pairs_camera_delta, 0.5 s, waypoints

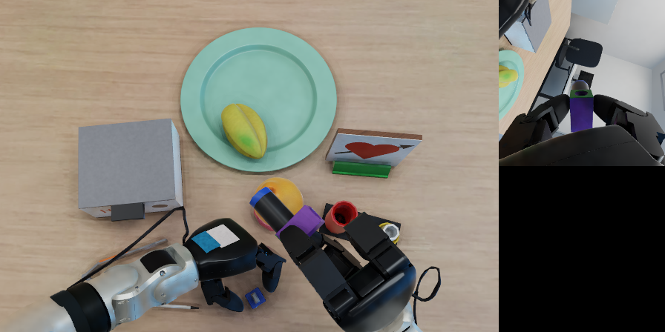R 46 65 482, -67 -69 28, -29 -11 -95, 23, tips -7 65 133, -8 96 128, -46 39 61. L 6 176 674, 35 73 59, 85 -51 12, 35, tips 4 63 125, 4 106 131, 44 45 57. Camera 728, -2 -27 -96

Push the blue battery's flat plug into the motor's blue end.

R: position x=+0 y=+0 z=+0 rotation rx=+0.3 ry=-0.2 rz=+0.2 grip=-21 index index_x=+0 index_y=+0 index_z=+0 | L: position x=+2 y=+10 z=+9 rotation rx=-0.3 ry=-0.1 rz=-0.1 grip=-33 thumb thumb_x=-2 thumb_y=+8 thumb_z=-2 index index_x=-2 index_y=-7 index_z=-2
